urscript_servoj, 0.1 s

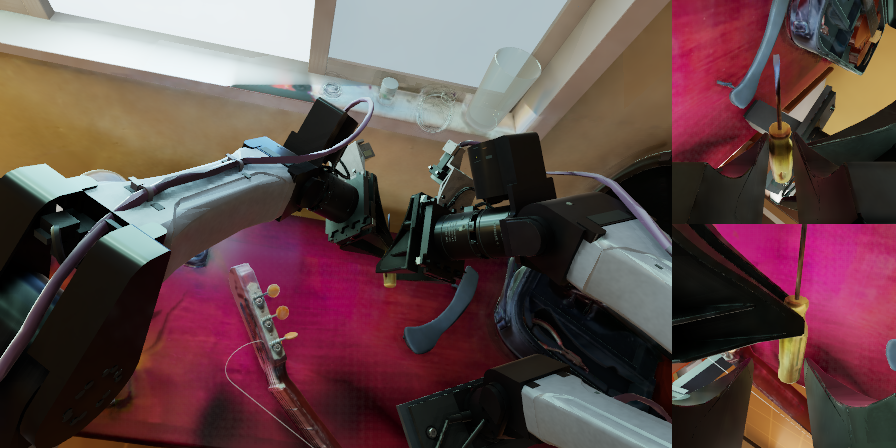R joints 0 62 34 -36 -23 27, 212 -199 206, 41 39 -83, -25 -82 -51, 38. L joints -49 134 100 -19 44 -46, 250 -205 191, -23 -78 -58, -19 -55 81, 17. Camera 57 5 686, 43 -26 -87, -28 -95 15
servoj([0.0027, 1.0847, 0.5932, -0.6206, -0.3946, 0.4708]) # right
rq_move(144) # right
servoj([-0.8475, 2.3464, 1.7510, -0.3380, 0.7614, -0.7960]) # left
rq_move(204) # left

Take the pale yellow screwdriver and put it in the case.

servoj([0.0083, 1.0956, 0.5575, -0.6077, -0.3772, 0.5024]) # right
rq_move(145) # right
rq_move(255) # left
